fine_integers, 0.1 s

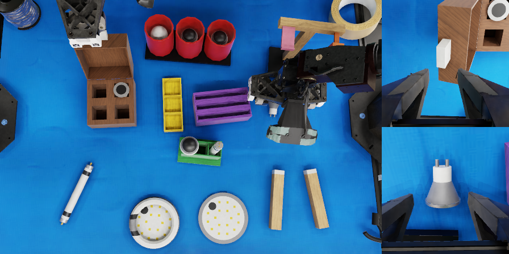R 44 -202 23, -2 -2 -100, 10 100 -2, 52. L 147 167 187, -1 1 -100, -100 -5 1, 26. Camera -145 21 757, 17 -4 -98, -1 -100 4
4390,-20155,2327,-1522,-31193,263,5199,14700,16746,18714,-22704,21615,226,2554

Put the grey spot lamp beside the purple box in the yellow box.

4392,-19859,2039,-1396,-31266,49,5096,14700,16748,18721,-22704,21615,227,2442
